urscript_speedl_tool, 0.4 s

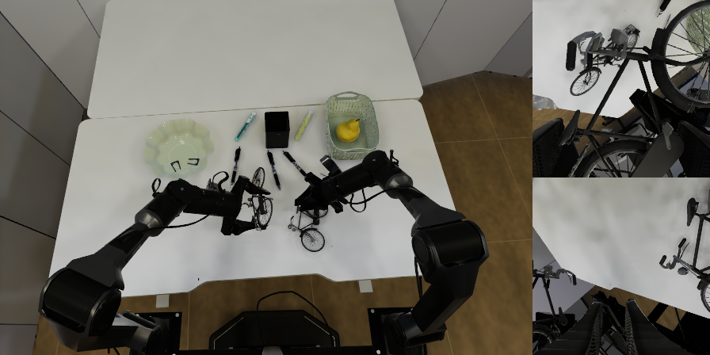R 86 821 300, -76 62 -16, 63 68 -37, 14. L -27 778 272, 77 63 11, 33 -55 77, 81. Camera 960, -1 91 42, 100 1 0

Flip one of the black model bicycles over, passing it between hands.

speedl(in_tool([0.077, 0.107, 0.031, -0.61, -0.10, -0.09]), a=5) # right
rq_move(216) # right
speedl(in_tool([0.067, -0.067, 0.004, 0.36, 0.50, 0.31]), a=5) # left
rq_move(152) # left
